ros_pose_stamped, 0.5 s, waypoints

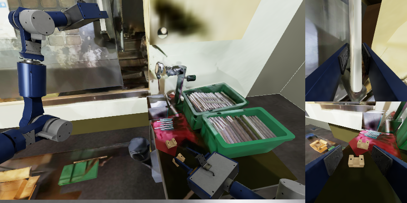R 370 -126 69, 71 56 -43, 61 -79 0, 62. L 792 216 492, 91 -41 -9, -36 -88 32, 25. Base. Head 0 41. Camera 115 -3 588, 75 0 -66, 0 -100 0
right_pose: {position: {x: 0.3705, y: -0.1258, z: 0.0693}, orientation: {x: -0.800, y: -0.274, z: -0.505, w: 0.175}}
right_gripper: {position: 0.0620}
left_pose: {position: {x: 0.7918, y: 0.2160, z: 0.4916}, orientation: {x: 0.737, y: -0.037, z: 0.628, w: 0.247}}
left_gripper: {position: 0.0247}
base: {forward: 0.0000, left: 0.0000, turn_left: 0.000}
head: {pan: 0.000, tilt: 0.720}

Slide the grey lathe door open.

right_pose: {position: {x: 0.3705, y: -0.1258, z: 0.0695}, orientation: {x: -0.799, y: -0.273, z: -0.505, w: 0.176}}
right_gripper: {position: 0.0602}
left_pose: {position: {x: 0.7874, y: 0.2441, z: 0.4916}, orientation: {x: 0.737, y: -0.037, z: 0.628, w: 0.247}}
left_gripper: {position: 0.0169}
base: {forward: -0.0001, left: 0.0000, turn_left: 0.000}
head: {pan: 0.000, tilt: 0.718}
